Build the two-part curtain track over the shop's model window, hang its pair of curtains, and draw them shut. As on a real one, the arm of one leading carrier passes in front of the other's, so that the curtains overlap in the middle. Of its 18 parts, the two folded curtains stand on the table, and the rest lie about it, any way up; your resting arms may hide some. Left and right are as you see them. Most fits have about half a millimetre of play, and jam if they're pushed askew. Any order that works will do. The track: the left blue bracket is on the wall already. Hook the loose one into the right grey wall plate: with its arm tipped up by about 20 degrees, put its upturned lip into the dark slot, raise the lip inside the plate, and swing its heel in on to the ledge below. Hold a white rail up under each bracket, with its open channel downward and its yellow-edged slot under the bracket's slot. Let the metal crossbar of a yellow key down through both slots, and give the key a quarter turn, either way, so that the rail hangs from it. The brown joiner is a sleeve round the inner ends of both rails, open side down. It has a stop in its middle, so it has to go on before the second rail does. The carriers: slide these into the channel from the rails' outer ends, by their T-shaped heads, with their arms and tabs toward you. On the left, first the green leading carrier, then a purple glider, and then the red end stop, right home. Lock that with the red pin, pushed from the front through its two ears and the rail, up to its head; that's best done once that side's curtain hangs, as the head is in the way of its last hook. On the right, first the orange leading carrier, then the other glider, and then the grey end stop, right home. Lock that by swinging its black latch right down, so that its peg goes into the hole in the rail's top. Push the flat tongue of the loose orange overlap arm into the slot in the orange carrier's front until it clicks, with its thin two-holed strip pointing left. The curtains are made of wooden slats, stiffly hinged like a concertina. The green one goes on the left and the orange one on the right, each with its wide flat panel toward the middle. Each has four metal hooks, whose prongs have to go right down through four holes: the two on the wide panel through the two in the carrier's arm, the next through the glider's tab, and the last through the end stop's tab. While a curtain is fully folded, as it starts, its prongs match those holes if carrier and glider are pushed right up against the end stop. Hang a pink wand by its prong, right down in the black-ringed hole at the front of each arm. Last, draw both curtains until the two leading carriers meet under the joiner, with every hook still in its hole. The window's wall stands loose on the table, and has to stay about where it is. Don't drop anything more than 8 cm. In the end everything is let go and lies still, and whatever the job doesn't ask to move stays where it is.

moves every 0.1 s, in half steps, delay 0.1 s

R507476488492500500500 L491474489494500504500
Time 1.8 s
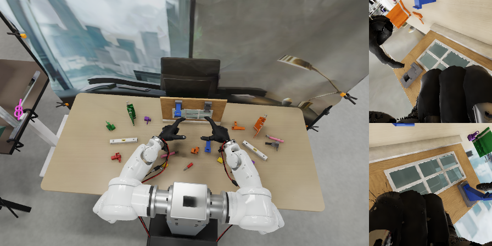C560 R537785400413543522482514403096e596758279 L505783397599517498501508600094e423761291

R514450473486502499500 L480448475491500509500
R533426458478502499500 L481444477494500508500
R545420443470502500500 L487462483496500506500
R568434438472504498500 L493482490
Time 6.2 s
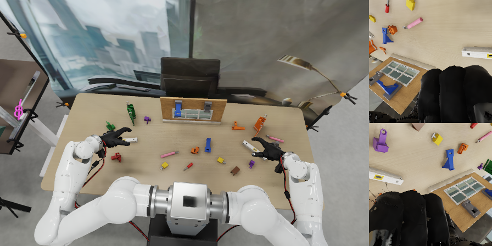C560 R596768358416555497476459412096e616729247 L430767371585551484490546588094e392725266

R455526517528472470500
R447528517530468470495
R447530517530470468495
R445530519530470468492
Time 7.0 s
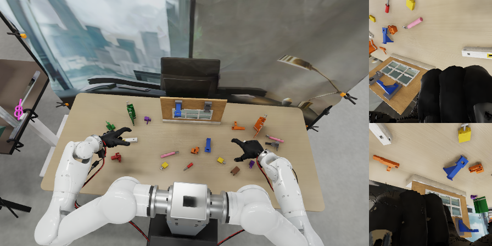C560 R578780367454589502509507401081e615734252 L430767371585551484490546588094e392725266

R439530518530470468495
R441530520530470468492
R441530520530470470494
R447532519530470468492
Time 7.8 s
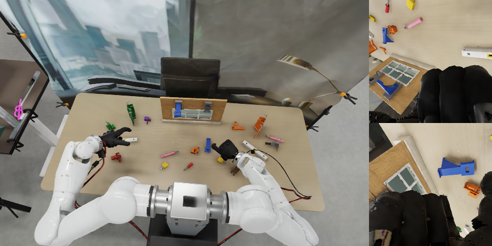C560 R557792375494594535560532426057e615741263 L430767371585551484490546588094e392725266

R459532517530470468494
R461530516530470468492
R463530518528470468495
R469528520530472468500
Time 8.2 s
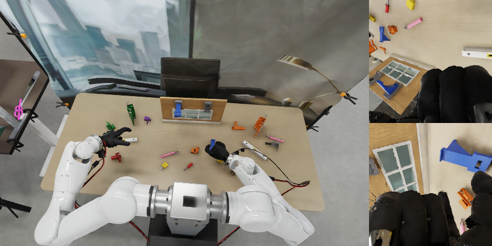C560 R549798379506583556581528449046e614743270 L430767371585551484490546588094e392725266

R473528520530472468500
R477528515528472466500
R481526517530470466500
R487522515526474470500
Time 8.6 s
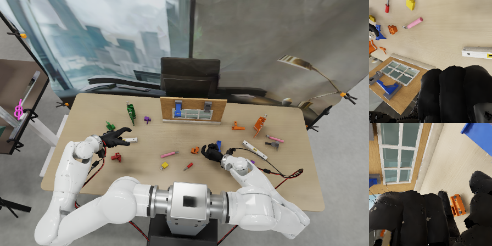C560 R544803382511565575595515474044e613745277 L430767371585551484490546588094e392725266

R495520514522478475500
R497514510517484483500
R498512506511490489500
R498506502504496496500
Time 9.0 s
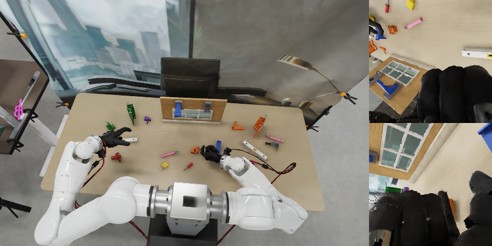C560 R543806385508551585599501489044e613745281 L430767371585551484490546588094e392725266

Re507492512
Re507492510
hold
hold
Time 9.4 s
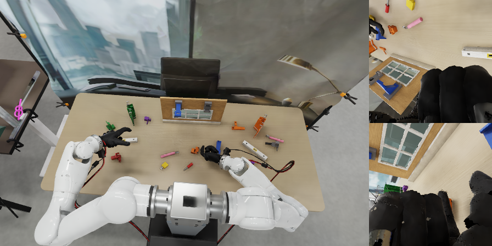C560 R543807385508551586600500491044e614745283 L430767371585551484490546588094e392725266

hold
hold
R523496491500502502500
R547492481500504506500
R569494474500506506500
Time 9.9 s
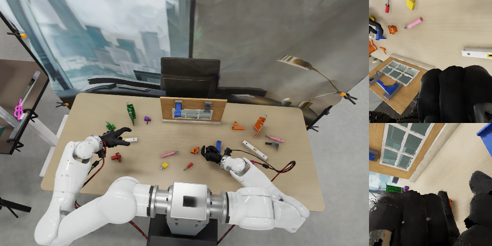C560 R545806384508551586599502490044e615743282 L430767371585551484490546588094e392725266

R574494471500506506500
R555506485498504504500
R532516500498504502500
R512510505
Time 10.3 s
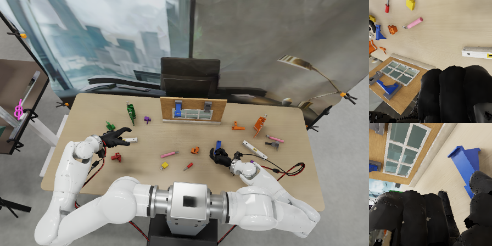C560 R557806380508551586599506486044e620737277 L430767371585551484490546588094e392725266

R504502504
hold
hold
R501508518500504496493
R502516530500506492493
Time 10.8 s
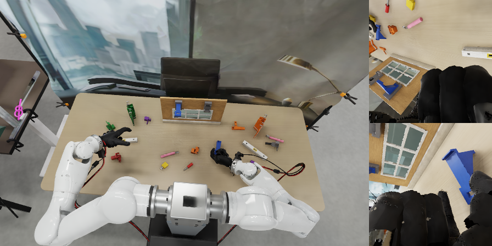C560 R558807381510551585599506485042e619738278 L430767371585551484490546588094e392725266

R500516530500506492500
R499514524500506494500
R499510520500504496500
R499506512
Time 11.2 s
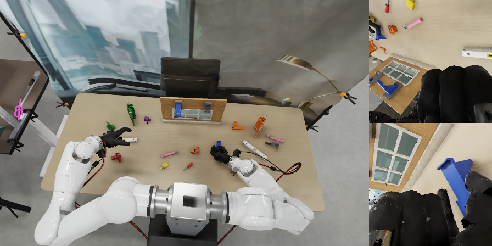C560 R558810386516551585598501481037e617741280 L430767371585551484490546588094e392725266

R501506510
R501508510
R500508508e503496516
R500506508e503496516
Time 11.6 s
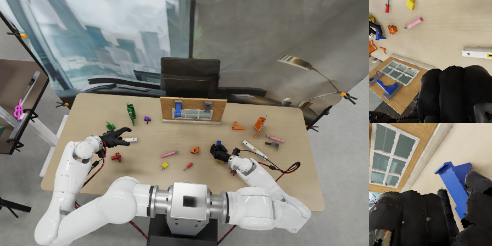C560 R558812389517551584598501480037e615743282 L430767371585551484490546588094e392725266

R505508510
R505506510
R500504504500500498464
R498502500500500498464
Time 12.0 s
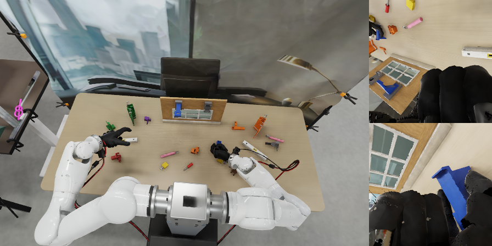C560 R559813390517551584598500480029e615743284 L430767371585551484490546588094e392725266

R498500498500500500483
R498500498500500500483
R498500498500500500483
hold
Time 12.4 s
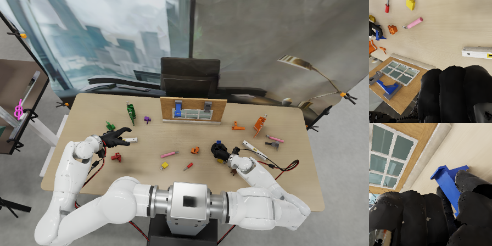C560 R559813390517551584598500480020e616742284 L430767371585551484490546588094e392725266

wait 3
R500474500 L525492513502498498500
R500446500 L550486525502498496500
R501430488487506509490 L582478537504502494500
R500430472471514518490 L599472548506500492500
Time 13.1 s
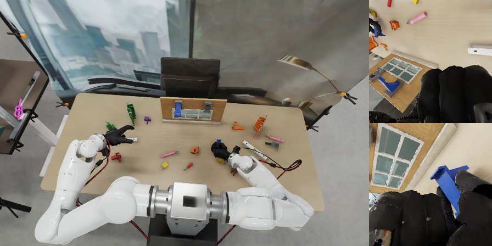C560 R559805389518556581597502478020e619739283 L439765376587548487489544589094e390725271

R492432472463514522490 L607470550507500492500
R489434481459514525490 L609470547508502494500
R483430509458512527490 L609470547506502494500
R480426531458508527490 L607470548506502494500
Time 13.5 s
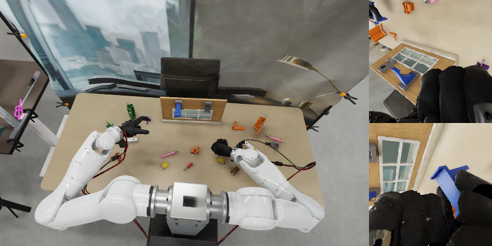C560 R557795384514579560594509467020e622733283 L457759385589544490490541591094e388724282

R472418572462504526490 L607470548508502494500
R468420598463498524490 L609468549507500492500
R461420615471490518490 L611466551507500490500
R459428619479484511490 L609464551507500492500
